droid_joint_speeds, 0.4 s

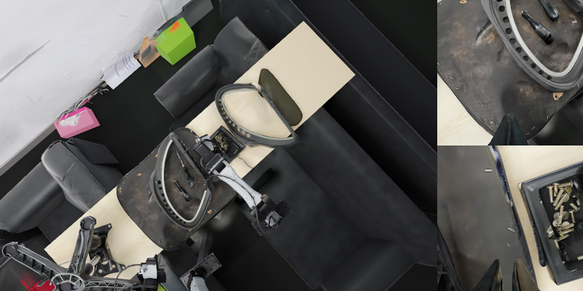R joints 10 118 112 -68 5 20, 457 -165 154, 29 -3 -96, -18 -98 -2, 11. L joints 39 70 83 -89 42 68, 228 271 285, 56 -40 -72, -57 -82 1, 0. Camera 373 -160 1466, 6 -5 -100, -60 -80 0

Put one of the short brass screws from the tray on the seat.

[-0.25, 0.08, -0.10, 0.13, -0.12, -0.04, 0.90, 0.00, 0.00, 0.00, 0.00, 0.00, 0.00, 1.00]
